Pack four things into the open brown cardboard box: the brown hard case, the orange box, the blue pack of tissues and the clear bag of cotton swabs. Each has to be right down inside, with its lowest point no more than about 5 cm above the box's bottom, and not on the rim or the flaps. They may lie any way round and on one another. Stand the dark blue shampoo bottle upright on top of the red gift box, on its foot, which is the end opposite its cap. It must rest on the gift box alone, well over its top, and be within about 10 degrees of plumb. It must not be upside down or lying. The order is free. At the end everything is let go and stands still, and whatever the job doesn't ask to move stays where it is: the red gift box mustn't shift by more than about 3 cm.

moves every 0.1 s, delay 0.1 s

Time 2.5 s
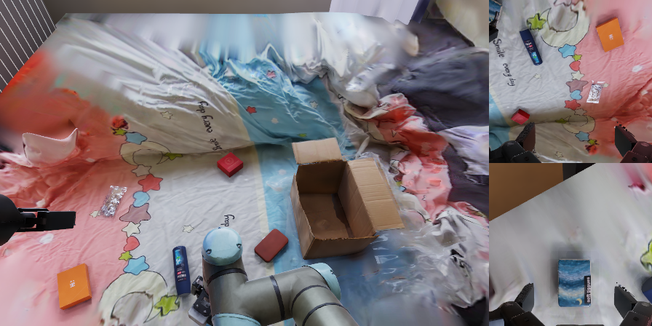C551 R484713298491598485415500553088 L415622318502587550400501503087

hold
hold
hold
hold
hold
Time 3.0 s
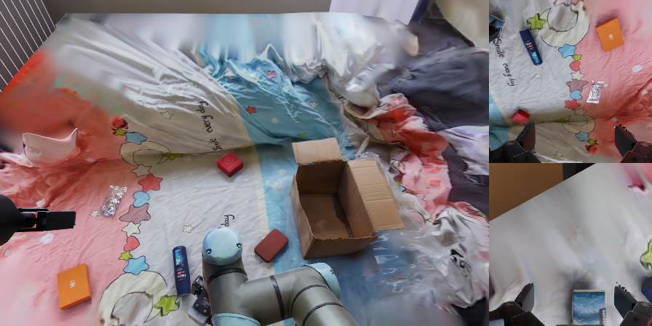C551 R484713298491598485415500553088 L415622318502587550400501503087

R500503505
R500506510
R500506512
R501506512
R501507512501499500500
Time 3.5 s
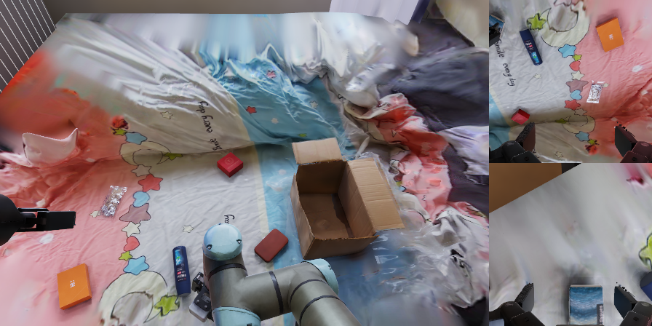C551 R484715301491598485415500553088 L415622318502587550400501503087

R501509514
R500509514
R500510514
R501511514
R501511513
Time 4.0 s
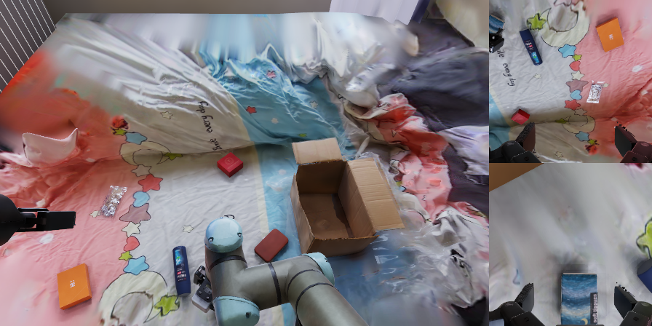C551 R484719307491598485415500552088 L415622318502587550400501503087

R501511513
R500513509
R500515506
R500513502
R501511500
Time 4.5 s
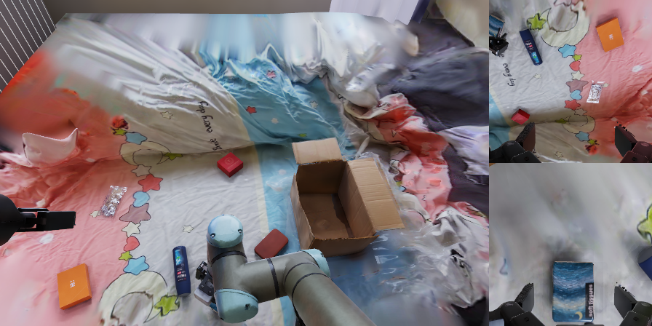C551 R484725311491598485415500552088 L415622318502587550400501503087

R501507499500499500460
R501505500500499500460
R500502500500499500460
R500501500500500500460
R500500500500500500460
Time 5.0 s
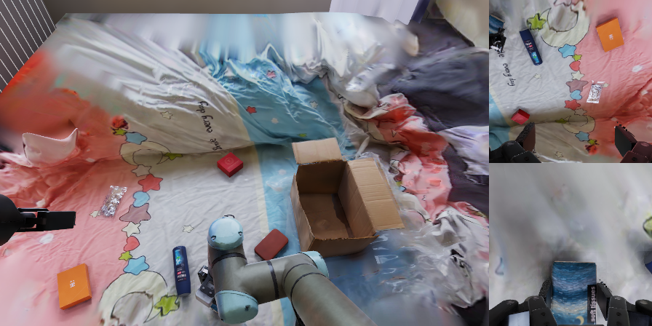C551 R484727311491598485414500551046 L415622318502587550400501503087

R500500500500500500460
R500500500500500500460
R500500500500500500460
R500488500500500500460
R500475500
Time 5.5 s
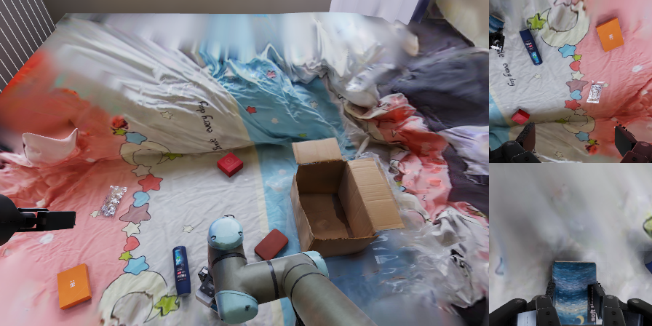C551 R485727311491598485414500551042 L415622318502587550400501503087

R500452500500505500490
R500440500500510500490
R500430501500517500490
R500430501500520500490
R500430501500523500490
